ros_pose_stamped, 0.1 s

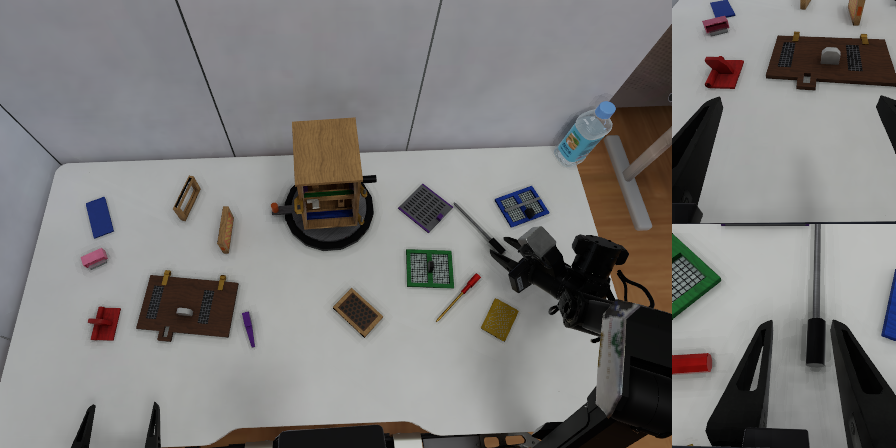R 391 -350 49, 72 48 -50, 60 -79 11, 37. L 120 329 101, 99 2 -15, 1 -100 -4, 97. Camera 72 -12 879, 42 -1 -91, -5 -100 -1
right_pose: {position: {x: 0.3911, y: -0.3502, z: 0.0493}, orientation: {x: -0.814, y: -0.300, z: -0.485, w: 0.114}}
right_gripper: {position: 0.0370}
left_pose: {position: {x: 0.1202, y: 0.3292, z: 0.1014}, orientation: {x: -0.760, y: 0.007, z: -0.650, w: 0.017}}
left_gripper: {position: 0.0970}

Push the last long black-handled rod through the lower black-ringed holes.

right_pose: {position: {x: 0.3891, y: -0.3610, z: 0.0456}, orientation: {x: -0.824, y: -0.279, z: -0.477, w: 0.127}}
right_gripper: {position: 0.0382}
